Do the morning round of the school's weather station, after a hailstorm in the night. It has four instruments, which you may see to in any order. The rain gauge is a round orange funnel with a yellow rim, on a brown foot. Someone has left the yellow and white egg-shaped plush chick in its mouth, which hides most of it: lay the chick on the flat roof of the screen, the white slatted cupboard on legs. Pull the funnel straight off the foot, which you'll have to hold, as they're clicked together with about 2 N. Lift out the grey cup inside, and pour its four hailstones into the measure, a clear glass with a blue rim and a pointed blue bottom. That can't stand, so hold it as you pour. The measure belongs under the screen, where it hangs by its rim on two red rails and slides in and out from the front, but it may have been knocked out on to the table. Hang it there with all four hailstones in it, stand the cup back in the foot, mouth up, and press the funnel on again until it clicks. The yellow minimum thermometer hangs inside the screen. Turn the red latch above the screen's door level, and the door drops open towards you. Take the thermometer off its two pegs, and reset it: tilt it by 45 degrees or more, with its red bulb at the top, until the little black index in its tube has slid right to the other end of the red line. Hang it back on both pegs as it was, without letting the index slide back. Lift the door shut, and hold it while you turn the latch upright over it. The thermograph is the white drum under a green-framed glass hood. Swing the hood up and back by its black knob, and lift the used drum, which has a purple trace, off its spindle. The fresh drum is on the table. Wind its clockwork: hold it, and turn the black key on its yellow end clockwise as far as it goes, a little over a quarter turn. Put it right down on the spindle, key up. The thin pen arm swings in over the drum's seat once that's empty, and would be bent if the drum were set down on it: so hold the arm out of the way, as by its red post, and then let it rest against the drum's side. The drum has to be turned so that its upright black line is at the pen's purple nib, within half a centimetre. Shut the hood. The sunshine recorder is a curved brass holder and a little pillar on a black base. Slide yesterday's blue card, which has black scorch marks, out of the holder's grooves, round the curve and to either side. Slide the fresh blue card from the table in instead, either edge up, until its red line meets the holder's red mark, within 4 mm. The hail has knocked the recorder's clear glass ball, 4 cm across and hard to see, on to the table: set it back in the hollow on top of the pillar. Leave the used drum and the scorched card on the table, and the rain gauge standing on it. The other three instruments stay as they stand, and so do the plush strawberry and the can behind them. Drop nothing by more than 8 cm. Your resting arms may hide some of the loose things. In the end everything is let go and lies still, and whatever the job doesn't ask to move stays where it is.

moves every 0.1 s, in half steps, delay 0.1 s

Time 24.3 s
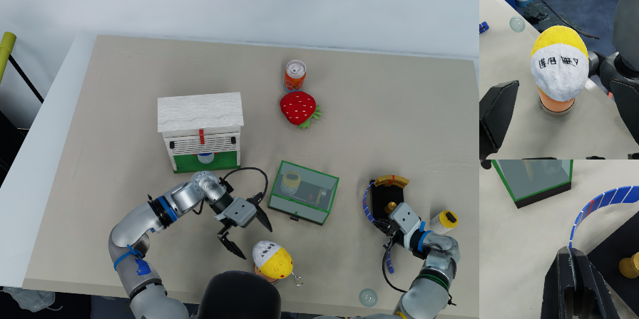C564 R582753326443562554569500572002e580709268 L508729306564549440432499427081e443708304

hold
hold
hold
hold
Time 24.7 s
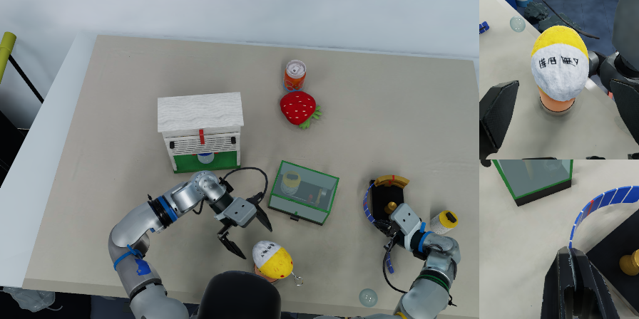C564 R582753326444563554569500572002e580709268 L508729306564549440432499427081e443708304

hold
R501500503500504500500
R501500503500506500500
R498500506500512500500
R495500509502516501500
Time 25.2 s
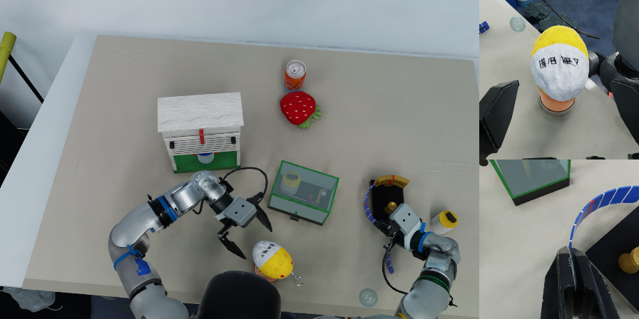C564 R583754326446563555571500570002e580709267 L508729306564549440432499427081e443708304

R489498511502518501500
R488496515504518501500
R489494517504518501500
R489494517503520503500
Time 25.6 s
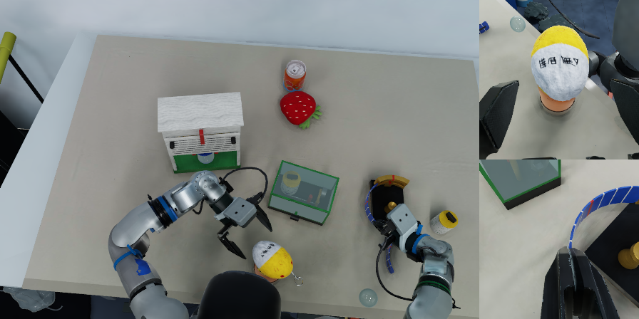C564 R582754327452564560578499563002e581706263 L508729306564549440432499427081e443708304

R492494516503520503500
R494492517504520501500
R496492516502516501500
R500492513502514501500
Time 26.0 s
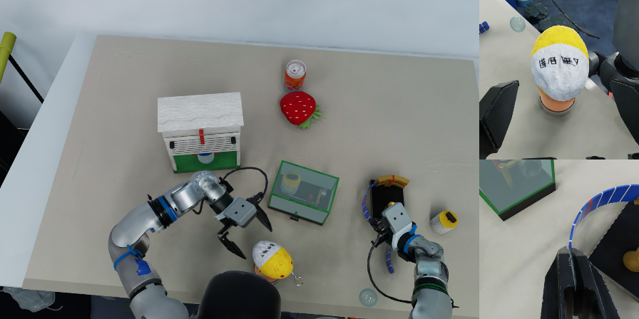C564 R580755328458563565584500555002e582704261 L508729306564549440432499427081e443708304

R505492510503510499500
R505490510504506500500
R507490509504504500500
R507490509504504500500
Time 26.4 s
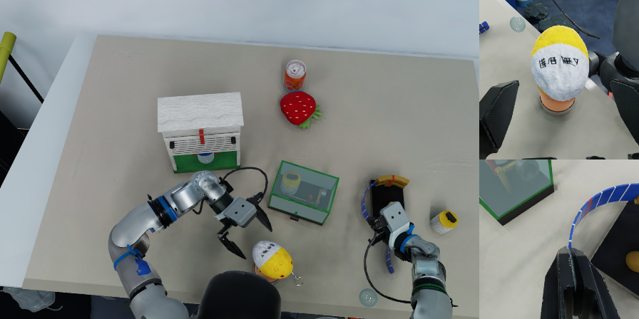C564 R579755329460564566585501552002e582703261 L508729306564549440432499427081e443708304

R507490509505504498500
R507492509505504498500
R505492508
R504494506
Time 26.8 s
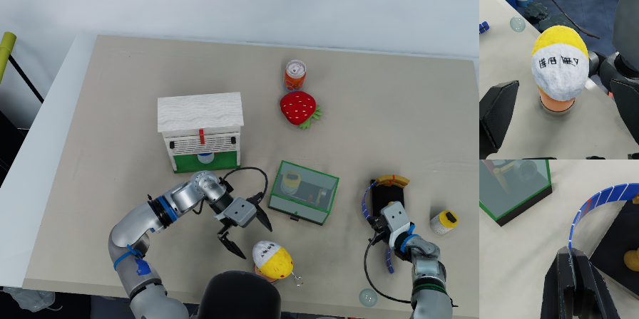C564 R579755329461564566586501551002e582703261 L508729306564549440432499427081e443708304

R503494503
R501496503
hold
hold
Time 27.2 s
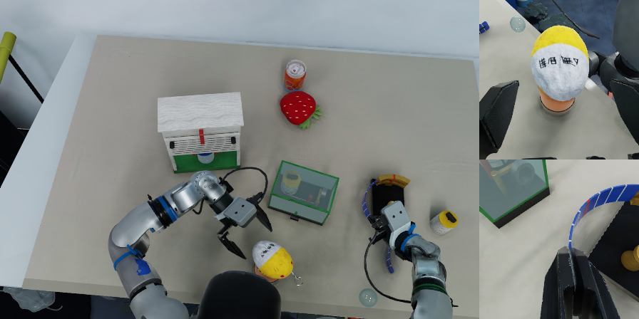C564 R580754330461563567587500550002e582703261 L508729306564549440432499427081e443708304

hold
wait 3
R501500498499496502500
R501500498499492502500
R504500495499486502500
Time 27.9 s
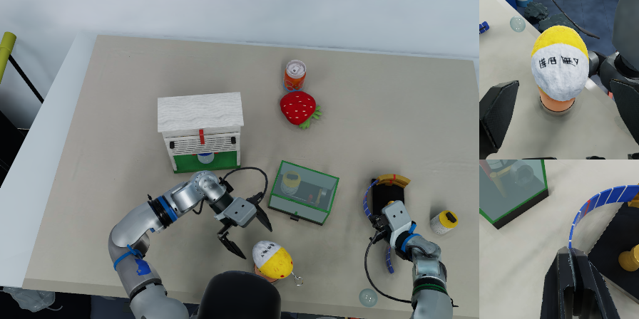C564 R581753330462562568587498550002e582703261 L508729306564549440432499427081e443708304

R498510489495478502500
R498512482496474500500
R500514478494472500500
R498514478494472500500
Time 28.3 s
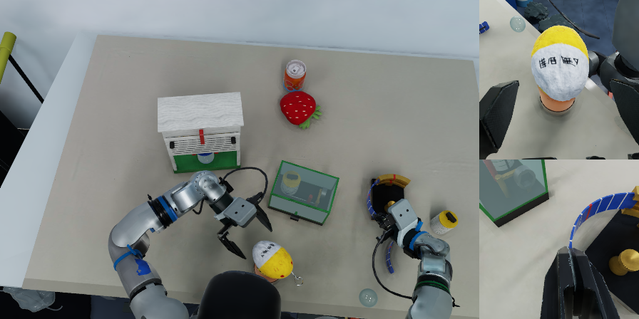C564 R582752330455560566582498558002e581705263 L508729306564549440432499427081e443708304

R500516478494476500500
R494516483494486500500
R492516488492496499500
R488516491491500501500
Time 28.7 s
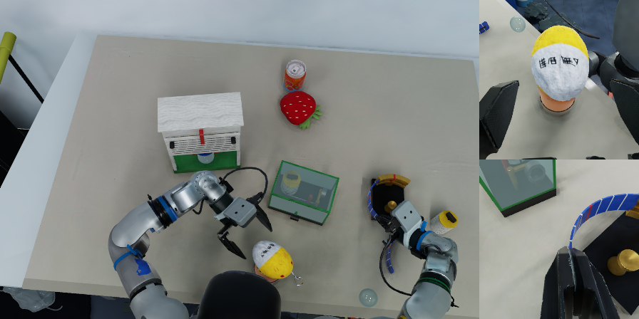C564 R583752329450560562576497565002e581708266 L508729306564549440432499427081e443708304

R488516491491502501500
R489516489490500503500
R489514489492498504500
R491516490492498504500
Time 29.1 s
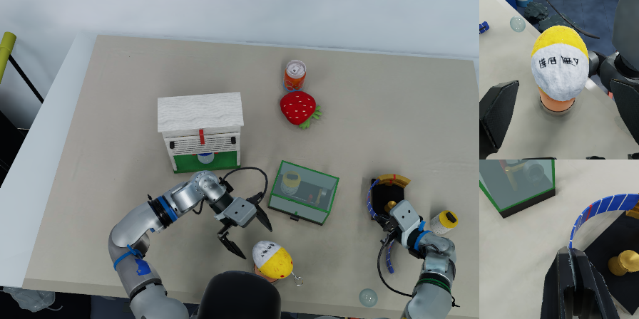C564 R583752329451561562577496564002e581707265 L508729306564549440432499427081e443708304

R491514490492498504500
R493514491493498502500
R494510493
R498506495
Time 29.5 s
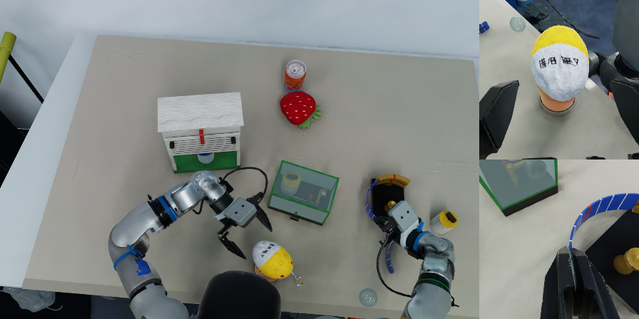C564 R582753328451562561577498564002e581707265 L508729306564549440432499427081e443708304

R497504497
hold
hold
hold
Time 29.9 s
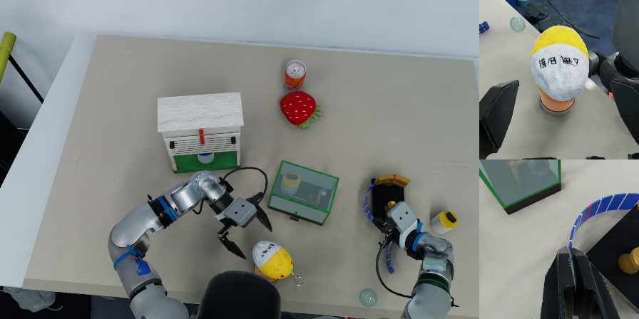C564 R581754328450562560576500564002e581707265 L508729306564549440432499427081e443708304

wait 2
R502498501504500501500
hold
R504496501511498504500
R499494502516498508500
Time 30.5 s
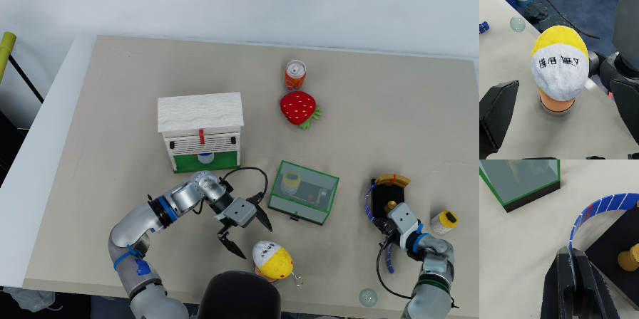C564 R582754327450562560576499564002e581707265 L508729306564549440432499427081e443708304

R501494503516500508500
R502492505515502506500
R499492508511504504500
R497494507507506503500
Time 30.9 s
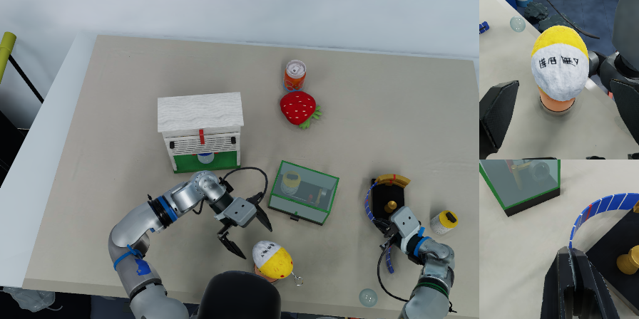C564 R582754328448556565577497564002e580709264 L508729306564549440432499427081e443708304

R495496507504506501500
R499494504502506501500
R501496503
R502496501
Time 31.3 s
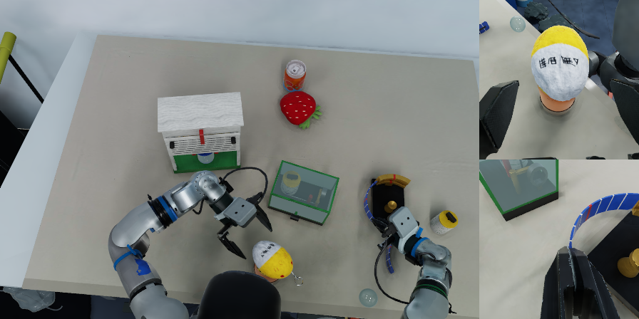C564 R581754328449554567578496562002e581709263 L508729306564549440432499427081e443708304

R501496503
hold
hold
hold
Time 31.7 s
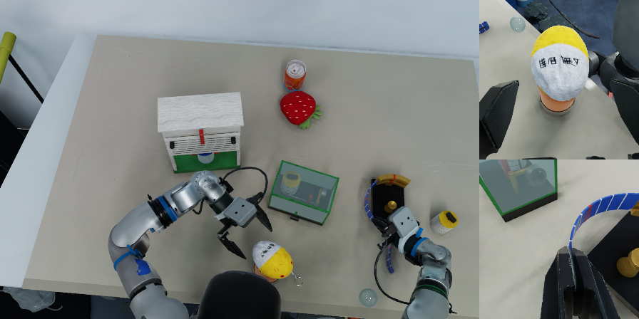C564 R581753328450554568579496561002e581709263 L508729306564549440432499427081e443708304

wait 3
R501500498
R503500499
R504502500
R504502501
R505500504
R504500506
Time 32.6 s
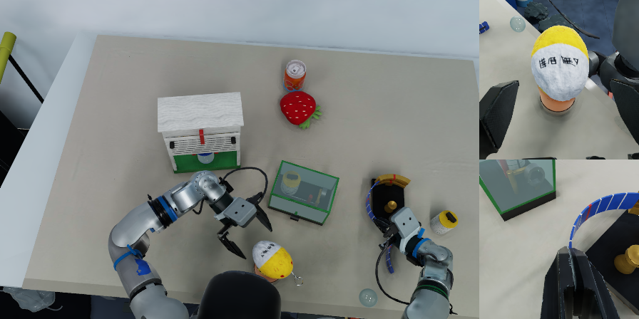C564 R582753328450554568579497561002e581709263 L508729306564549440432499427081e443708304

R507500505
R507502505
R505500504
hold
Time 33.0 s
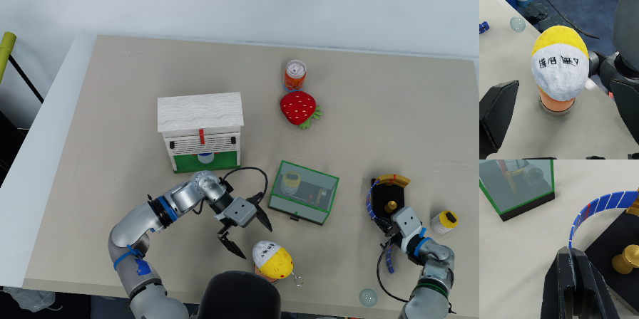C564 R583753329449553568579497561002e580710264 L508729306564549440432499427081e443708304

hold
hold
R499502502
hold
R493504502500502500500
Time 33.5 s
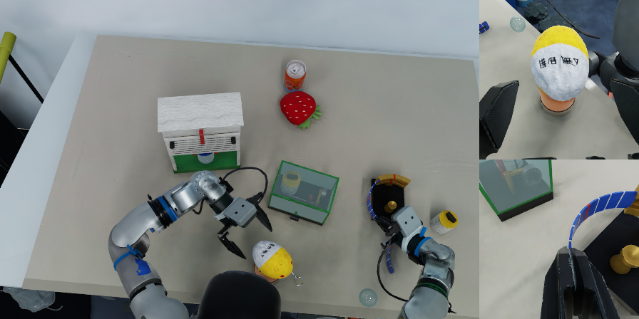C564 R583753329450554568579497561002e580710264 L508729306564549440432499427081e443708304

R489504502500506500500
R484502503500512500500
R483500504499516502500
R482498508499518504500
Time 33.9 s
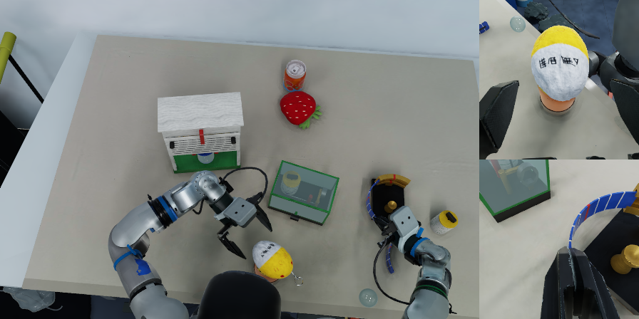C564 R582754329454554570582495557002e581709262 L508729306564549440432499427081e443708304

R486500510499518504500
R490500509499518504500
R492500510500518504500
R494498511500520504500
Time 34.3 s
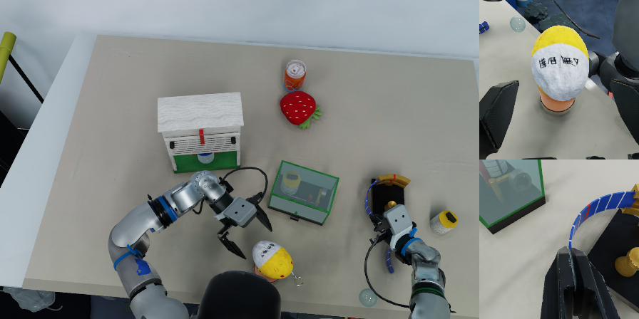C564 R580754331462555574587496548002e582706260 L508729306564549440432499427081e443708304

R494498511501520503500
R495498507499516502500
R496500505499510502500
hold
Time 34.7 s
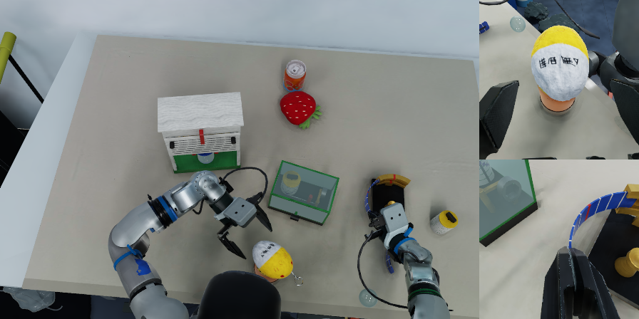C564 R580754333469554578592495539002e582705259 L508729306564549440432499427081e443708304

hold
R496498499
R496498499
hold
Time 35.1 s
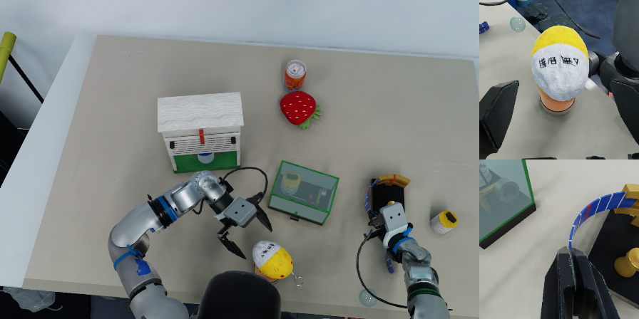C564 R580754333470554579592496538002e582705259 L508729306564549440432499427081e443708304

hold
hold
R497500501500506500500
R496500505499512502500
R493500512499522502500
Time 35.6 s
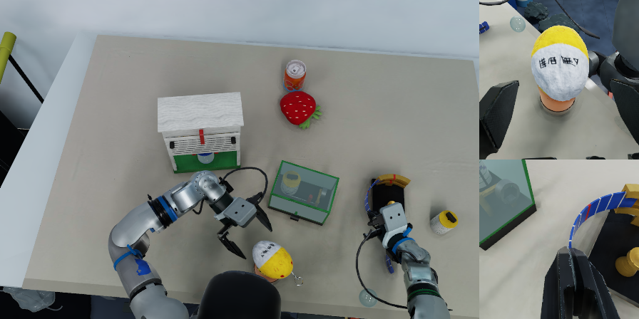C564 R580754333472554579593496536002e582704259 L508729306564549440432499427081e443708304

R494500521499530502500
R493500523500536500500
R495500526500538500500
R495500526502540501500
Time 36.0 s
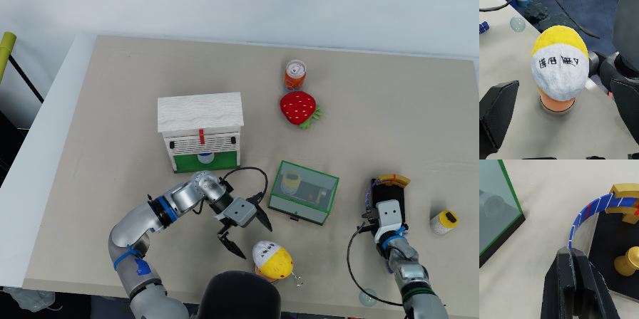C564 R579754336487554583598496518002e582704259 L508729306564549440432499427081e443708304

R496500526502540501500
R496500526502538501500
R498500527500538500500
R499498525499538502500
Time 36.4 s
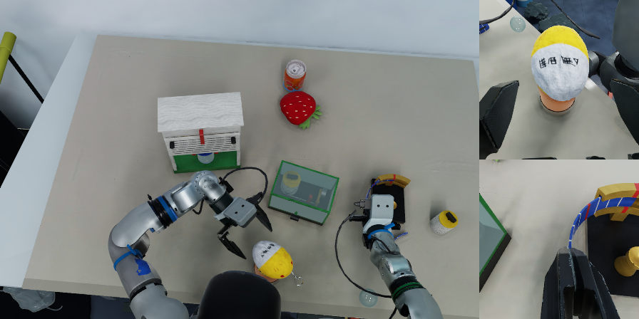C564 R579754341507554584600496494002e581707261 L508729306564549440432499427081e443708304

R504498525500540500500
R506498524500540500500
R505498526500538500500
R511498523501538498500
